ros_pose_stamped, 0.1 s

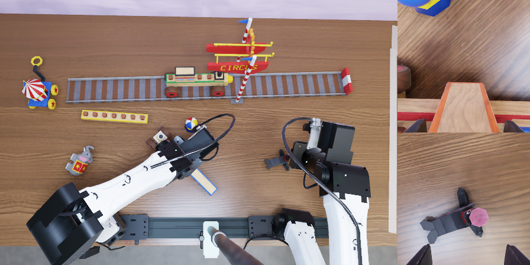R 206 -282 168, 42 -7 -90, -17 -99 -1, 39. L 219 47 85, 34 0 -94, -66 -71 -24, 47. Camera 40 21 912, 28 -2 -96, 0 -100 2
right_pose: {position: {x: 0.2056, y: -0.2819, z: 0.1680}, orientation: {x: 0.972, y: -0.082, z: 0.218, w: 0.016}}
right_gripper: {position: 0.0389}
left_pose: {position: {x: 0.2193, y: 0.0471, z: 0.0853}, orientation: {x: -0.910, y: 0.376, z: -0.162, w: 0.066}}
left_gripper: {position: 0.0472}

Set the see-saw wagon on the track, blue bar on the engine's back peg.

right_pose: {position: {x: 0.2056, y: -0.2819, z: 0.1678}, orientation: {x: 0.973, y: -0.081, z: 0.218, w: 0.015}}
right_gripper: {position: 0.0376}
left_pose: {position: {x: 0.2194, y: 0.0465, z: 0.0829}, orientation: {x: -0.909, y: 0.380, z: -0.161, w: 0.060}}
left_gripper: {position: 0.0482}
